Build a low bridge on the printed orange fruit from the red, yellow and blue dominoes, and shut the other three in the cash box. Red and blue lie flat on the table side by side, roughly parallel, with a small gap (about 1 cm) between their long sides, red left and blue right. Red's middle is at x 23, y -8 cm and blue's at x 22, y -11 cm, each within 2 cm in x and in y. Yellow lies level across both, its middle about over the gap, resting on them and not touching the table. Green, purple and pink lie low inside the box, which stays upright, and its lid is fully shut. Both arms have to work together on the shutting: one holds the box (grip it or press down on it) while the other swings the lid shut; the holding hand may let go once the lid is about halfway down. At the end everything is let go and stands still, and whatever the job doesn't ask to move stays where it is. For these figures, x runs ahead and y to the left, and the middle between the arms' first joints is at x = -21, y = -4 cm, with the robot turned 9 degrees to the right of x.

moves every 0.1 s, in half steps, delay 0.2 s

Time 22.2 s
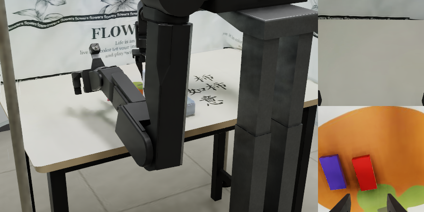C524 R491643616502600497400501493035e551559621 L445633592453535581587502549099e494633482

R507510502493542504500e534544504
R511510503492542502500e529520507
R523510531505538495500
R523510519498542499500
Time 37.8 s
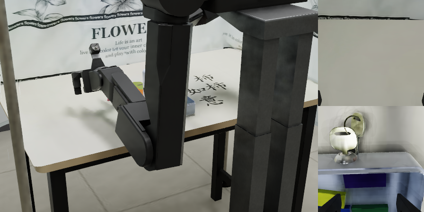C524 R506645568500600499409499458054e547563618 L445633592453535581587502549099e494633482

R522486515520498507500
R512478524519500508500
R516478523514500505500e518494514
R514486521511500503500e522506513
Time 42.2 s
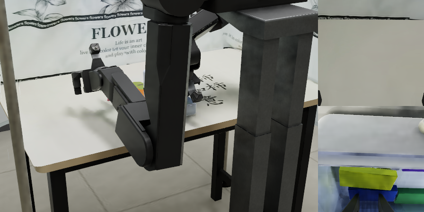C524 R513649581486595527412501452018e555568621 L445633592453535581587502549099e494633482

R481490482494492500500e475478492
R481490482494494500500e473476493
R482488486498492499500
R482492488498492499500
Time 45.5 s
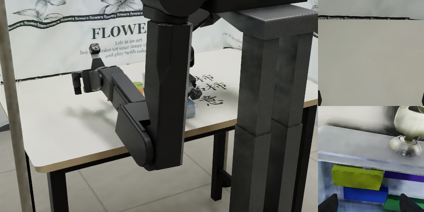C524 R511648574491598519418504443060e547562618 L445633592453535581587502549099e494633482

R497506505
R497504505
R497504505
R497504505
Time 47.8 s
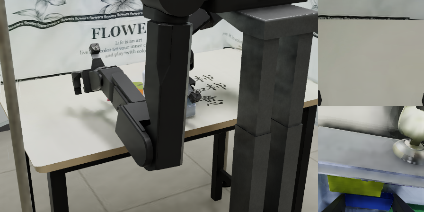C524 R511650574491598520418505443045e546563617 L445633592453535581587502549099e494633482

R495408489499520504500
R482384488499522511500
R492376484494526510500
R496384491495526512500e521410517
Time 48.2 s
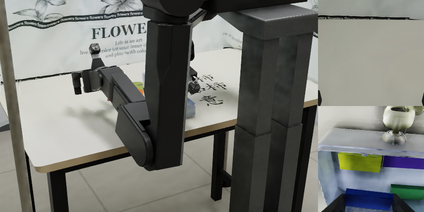C524 R512639572496598519411506455045e546556618 L445633592453535581587502549099e494633482

R499394496493528512500e534420520
R504414507487532514500
R507422525488532516500
R510440529486532516500
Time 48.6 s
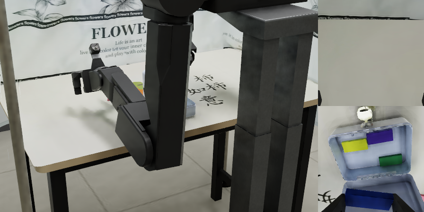C524 R511621568495599514404500472045e546541620 L445633592453535581587502549099e494633482

R508452531484530517500e579472533
R509466535481530515500e586486535
R510472545484530517500
R506482546481532513500
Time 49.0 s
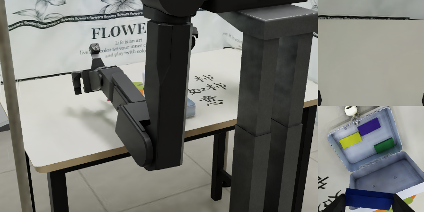C524 R512610572487599504401487499045e561535627 L445633592453535581587502549099e494633482

R506490548480532511500
R497496552485536504500
R490498563487540499500
R483500560490536494500
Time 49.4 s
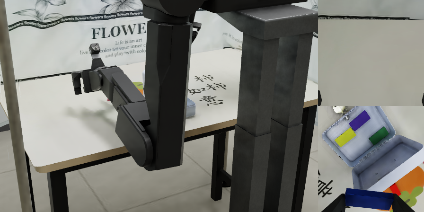C524 R513608580481598495404482521045e575537632 L445633592453535581587502549099e494633482

R486502555496532493500
R486502549500526494500
R496500532499516496500
R495502528501512496500
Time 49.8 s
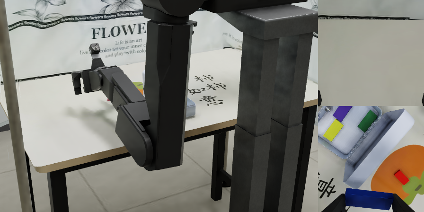C524 R510609589483598493410488542045e579538633 L445633592453535581587502549099e494633482

R496500524500512494500
R493500527502512493500
R493500520503510495500
R490498517503510495500
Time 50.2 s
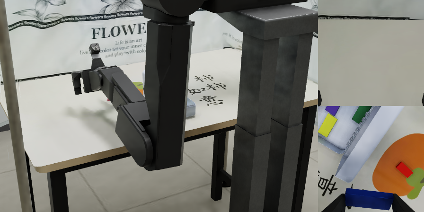C524 R509610593487599493414492550045e578538633 L445633592453535581587502549099e494633482

R492496517503508495500
R491494519503508495500
R493492514
R493490512
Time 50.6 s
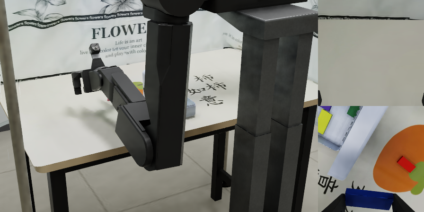C524 R508612595491599495416495555045e577538632 L445633592453535581587502549099e494633482

R496490507
R498490507
R497490505
R497490505
R497492505
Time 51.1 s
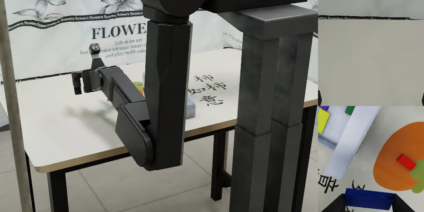C524 R508612597492600495418497557045e576537632 L445633592453535581587502549099e494633482

R498496501
hold
hold
hold
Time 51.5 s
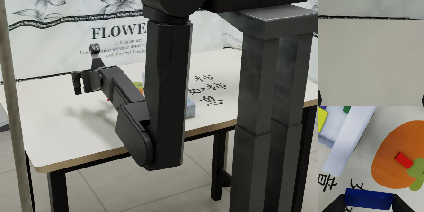C524 R507611597492600496418496557045e575536632 L445633592453535581587502549099e494633482

hold
R492512517501508496500
R484524533502516491500
R480538542503520489500
R482546542501520489500
R485554537501518487500
R488558534501518487500
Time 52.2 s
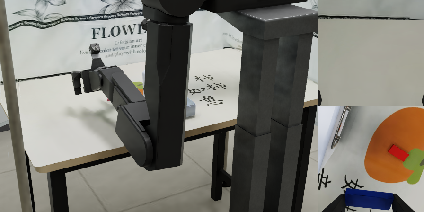C524 R504613603496600498422498563045e573536631 L445633592453535581587502549099e494633482

R487564530501522487500
R490572532502526485500e457530486
R493572529502524485500e456530483
R496564524505520486500
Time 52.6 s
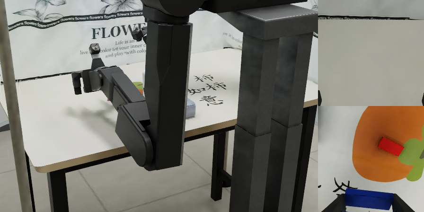C524 R501624611504600500433503575045e566542629 L445633592453535581587502549099e494633482

R500562516503520489500
R504568509503518489500
R505566503503516489500
R505558503501514489500
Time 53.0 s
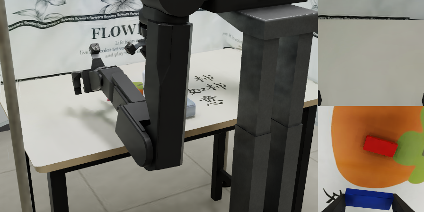C524 R499635616512599503445504584045e559547626 L445633592453535581587502549099e494633482

R504540501500510494500
R504532501501508496500
R506532498501506496500
R505534495501506496500
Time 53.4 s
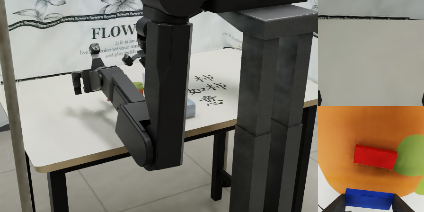C524 R499642617518598504453505588045e555553624 L445633592453535581587502549099e494633482

R507532494501504496500
R507528496501502496500
R507528496499504496500
R507528494499504496500
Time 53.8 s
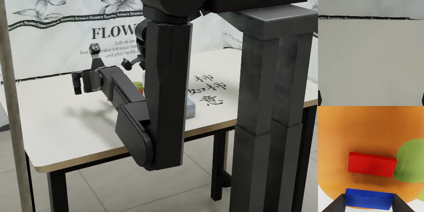C524 R498646617519598504457505590045e553555623 L445633592453535581587502549099e494633482

R507528496501504496500
R507522494
R507516494
R507512496
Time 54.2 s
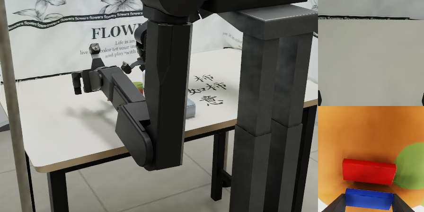C524 R499649618521598504459505591045e552557622 L445633592453535581587502549099e494633482

R507512496
R507512496
R505510495
R503506497
hold
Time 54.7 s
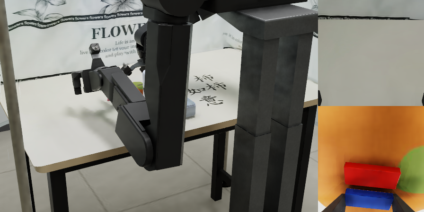C524 R499650617522598504460506591045e552558622 L445633592453535581587502549099e494633482

hold
hold
R501502502500498500514
R501500502500500500509
hold
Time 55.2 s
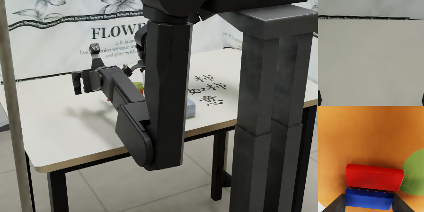C524 R499651617522598504459506591047e552558622 L445633592453535581587502549099e494633482

hold
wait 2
R499486498
R499472498
R500438492499498504500
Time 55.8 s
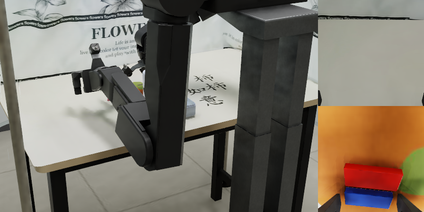C524 R499651617522597504460505591055e552558622 L445633592453535581587502549099e494633482

R497406482498498509500
R501382481497500511500
R508380475496500509500
R512386458494496510500e533404514
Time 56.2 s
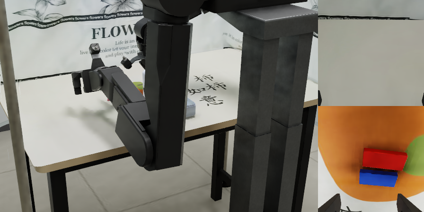C524 R499640614521598504459505591055e554551624 L445633592453535581587502549099e494633482

R513390447495496512500e527398507
R527410452502494508500
R539438442499496504500
R536464441495496503500e514452498
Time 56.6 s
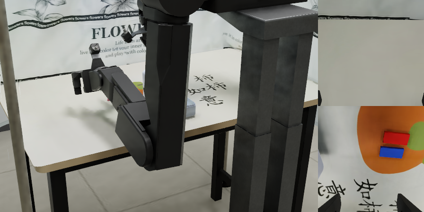C524 R500619606515599503460504591055e559535626 L445633592453535581587502549099e494633482

R528472447497496503500e502452493
R531476461
R534488441498496501500
R539492428496494501500
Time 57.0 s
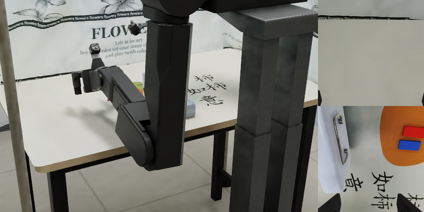C524 R505613596512599502461503592055e562527626 L445633592453535581587502549099e494633482

R540490425496494501500
R539490421497492503500e487484491
R535492427497492503500e482486488
R534492439500492500500
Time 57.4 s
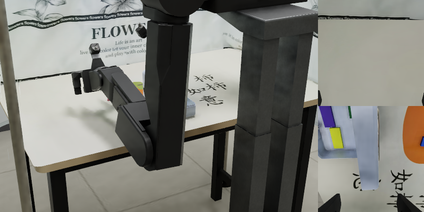C524 R512613585511599501462504592055e561527626 L445633592453535581587502549099e494633482

R532504450
R531514453498494501500
R526540458496494501500
R523562463495494503500
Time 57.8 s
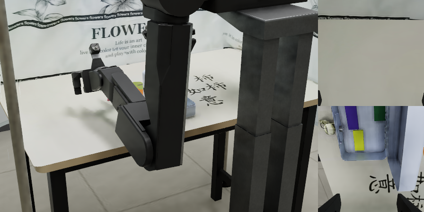C524 R516612576509600501461502592055e558526624 L445633592453535581587502549099e494633482

R518550473e493562504
R512546484498496501500e502562506
R500550492495500505500
R502552499
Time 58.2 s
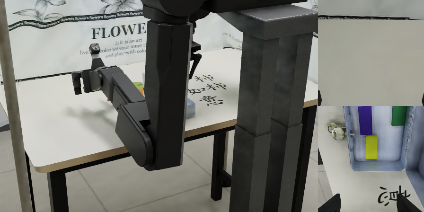C524 R519623569506600500458503591055e554536624 L445633592453535581587502549099e494633482

R500542508
R498528509501502502500e519544508
R498524507e523548510
R499522502494506502500
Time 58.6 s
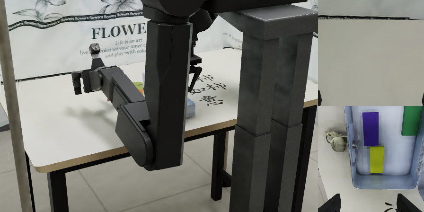C524 R519631568505600498458504591055e554544624 L445633592453535581587502549099e494633482

R492514517501504504500
R492512517501504504500
R497514513e525534508
R501518512e529540509
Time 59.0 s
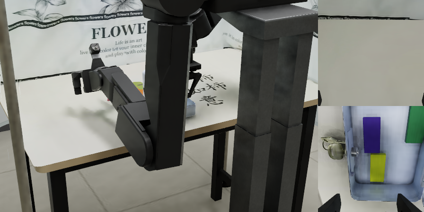C524 R518635567503600497456504590055e556552625 L445633592453535581587502549099e494633482

R500518508497508503500
R493506514501504504500
R497502513
R499500513e516508506
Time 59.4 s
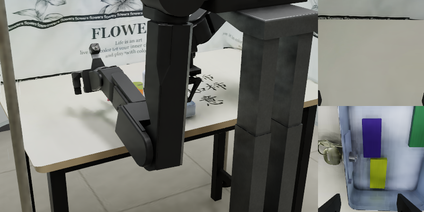C524 R518639567503600497456504590055e558557625 L445633592453535581587502549099e494633482

R501500510e516508506
R500500508
R497496511
R496496509
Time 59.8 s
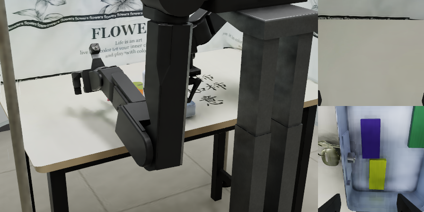C524 R518639568503600497456504590055e559558625 L445633592453535581587502549099e494633482

R498498507
R499498504
hold
hold
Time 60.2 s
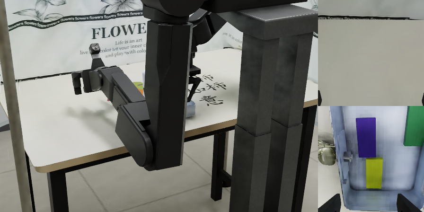C524 R518639569502600497457504590054e559558626 L445633592453535581587502549099e494633482

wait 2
R500502500500500500495
R501504502500500500495
R501510502499500502491
R501516504499498502491
R506524500498498501491e519532503
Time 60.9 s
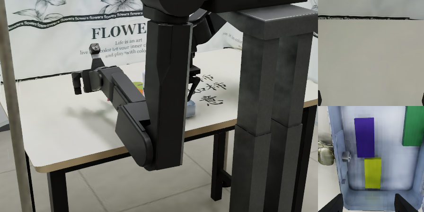C524 R518639569502600497457503590048e560559626 L445633592453535581587502549099e494633482

R508528498496498499492e523538502
R511532493493500498494
R502526501
R502526499498500501500
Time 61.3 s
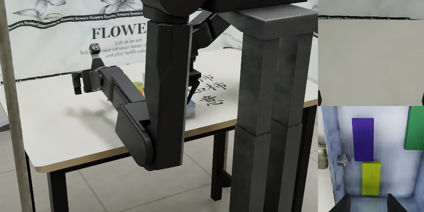C524 R518643570500600495455504589035e563563626 L445633592453535581587502549099e494633482

R507526494e518536497
R512526497e520538497
R509522494
R499516498
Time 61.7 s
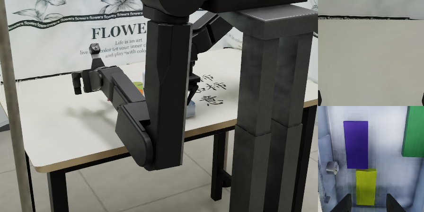C524 R517646570498600496454503589034e564566626 L445633592453535581587502549099e494633482

R499518498
R502516493
R506510492e507516496
R504506493e506514498
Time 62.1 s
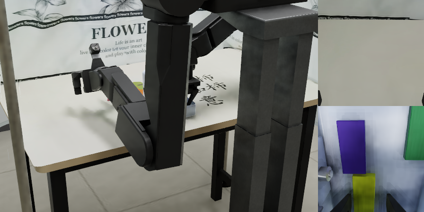C524 R517649571499600495456504590034e566569626 L445633592453535581587502549099e494633482

R504506491
R503502495
R503502495
R503502495
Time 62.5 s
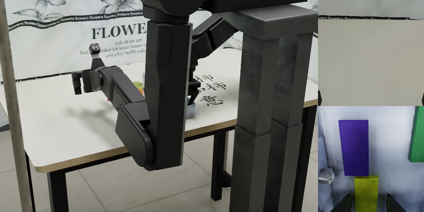C524 R518650570499600495455504589034e567571625 L445633592453535581587502549099e494633482

R503502495
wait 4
R499500498500498500495
R499500498500498500495
R500500500500500500491
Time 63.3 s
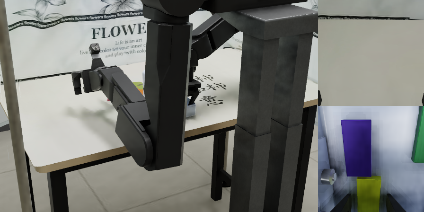C524 R518650570499600494455505589032e567571625 L445633592453535581587502549099e494633482

R500500500500500500491
R500500500500498500491
hold
hold
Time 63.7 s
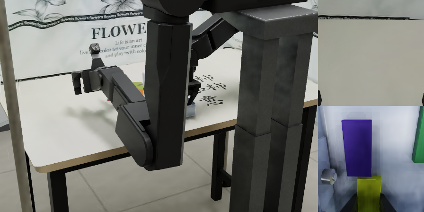C524 R518650570499600494455505589020e567571625 L445633592453535581587502549099e494633482

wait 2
R498488501500500500507
R498478501
R499440496501502502500
R500406492
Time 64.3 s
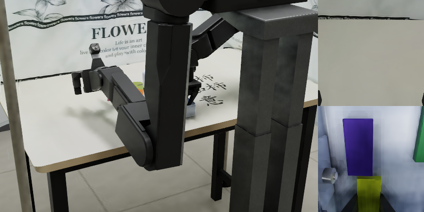C524 R518650570500600494455505589020e567570626 L445633592453535581587502549099e494633482

R497378488497502505500
R500374492
R492378508500502506500e503402518
R485384522500504506500e504388515
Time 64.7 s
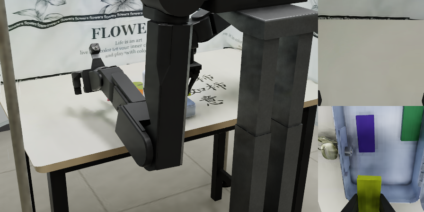C524 R519633569501600495459506591020e567562628 L445633592453535581587502549099e494633482

R478412543503502505500
R476442550
R481474553e518444506
R472486559502508501500e509442502
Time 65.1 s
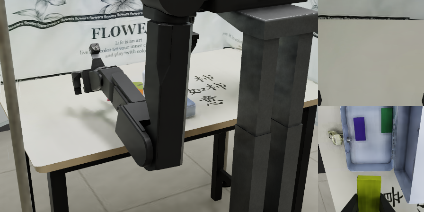C524 R516614573499600494459505591020e568545630 L445633592453535581587502549099e494633482

R472492575508506500500
R476502568501506498500
R485504554499508498500
R487504545499508498500e499470496
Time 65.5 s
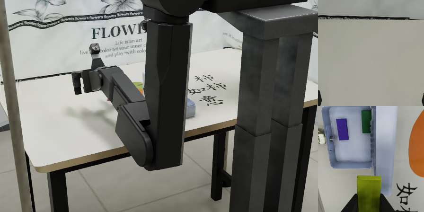C524 R511611583498600494458504591020e571537631 L445633592453535581587502549099e494633482

R487502538e495466495
R485500547508504498500
R485502531
R492504523
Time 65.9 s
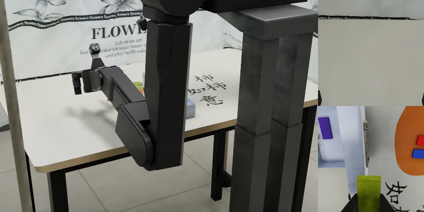C524 R508612591498600494461505592020e572534631 L445633592453535581587502549099e494633482

R491502519
R492502517e490480494
R492502517e490478494
R494498518
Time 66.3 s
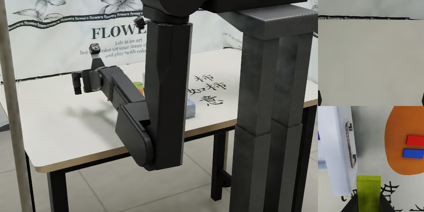C524 R506612595498600494462505592020e572534631 L445633592453535581587502549099e494633482

R489498513
R493500506
R496498501
R497498497
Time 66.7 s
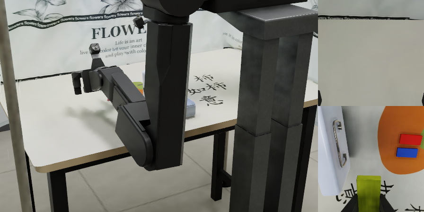C524 R505613599498600495463504593019e572532630 L445633592453535581587502549099e494633482

R497498495
R497498495
R497498495
R497498497
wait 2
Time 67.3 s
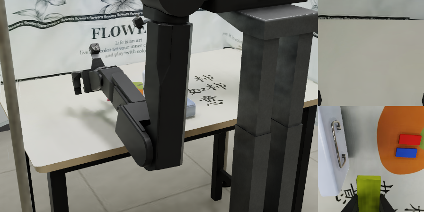C524 R505613599498600495463504593019e571532630 L445633592453535581587502549099e494633482

hold
R496516507500502500505
R492534517
R493546522
R495554520502502499500
R493560522
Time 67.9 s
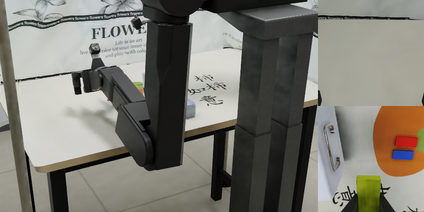C524 R503615601498600495463504593019e570532630 L445633592453535581587502549099e494633482

R490564525502502499500
R490572532
R490574534501504498500
R493556527e496552499
